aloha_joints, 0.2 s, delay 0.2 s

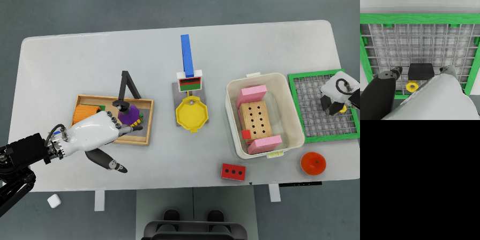R joints 60 -42 2 41 -126 -1 24, 486 -448 -11, 1 -13 -99, 100 9 -1, 63, tips 42 84 228, 51 165 223, 11 109 168, -6 123 161, -22 138 155. L joints -62 75 -6 -111 93 2 -23, 303 169 159, -13 -57 -81, 93 -35 10, 91, tips -66 62 229, -74 177 215, -16 105 170, 1 120 164, 17 134 159. Camera 160 -10 869, 29 5 -96, 1 -100 -5
[-1.088, 1.315, -0.112, -1.940, 1.623, 0.034, -0.407, 0.97, -0.066, 0.062, 0.229, -0.074, 0.177, 0.215, -0.016, 0.105, 0.170, 0.001, 0.120, 0.164, 0.017, 0.134, 0.159, 1.044, -0.729, 0.031, 0.714, -2.201, -0.017, 0.413, 0.66, 0.042, 0.084, 0.228, 0.051, 0.165, 0.223, 0.011, 0.109, 0.168, -0.006, 0.123, 0.161, -0.022, 0.138, 0.155]

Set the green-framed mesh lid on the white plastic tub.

[-1.088, 1.315, -0.112, -1.940, 1.623, 0.034, -0.407, 1.00, -0.065, 0.062, 0.229, -0.074, 0.177, 0.215, -0.016, 0.105, 0.170, 0.001, 0.120, 0.164, 0.017, 0.134, 0.159, 1.041, -0.722, 0.029, 0.706, -2.201, -0.022, 0.410, 0.29, 0.034, 0.092, 0.227, 0.044, 0.156, 0.225, 0.011, 0.109, 0.168, -0.006, 0.123, 0.161, -0.022, 0.138, 0.155]
